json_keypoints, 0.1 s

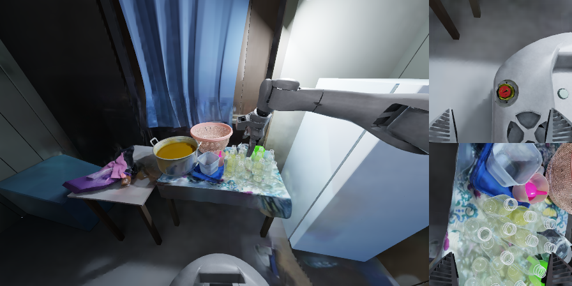R 624 -152 312, 38 7 -92, 92 2 39, 119. L 102 254 -122, 35 0 -94, 0 -100 0, 119. Base. Head 0 30. Camera 39 23 673, 86 1 -50, 1 -100 0
{"right": {"points": [577.6, -160.2, 422.8, 559.6, -153.0, 285.5, 687.9, -150.3, 339.3]}, "left": {"points": [60.5, 254.0, -9.3, 102.2, 184.0, -121.6, 102.1, 323.1, -122.1]}, "base": [0.0, 0.0, 0.000], "head": [0.000, 0.524]}

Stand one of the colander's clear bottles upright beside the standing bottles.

{"right": {"points": [577.5, -160.1, 422.8, 559.4, -152.9, 285.4, 687.8, -150.2, 339.2]}, "left": {"points": [60.5, 253.9, -9.3, 102.1, 184.0, -121.6, 102.1, 323.2, -122.0]}, "base": [10.0, 2.2, 0.003]}
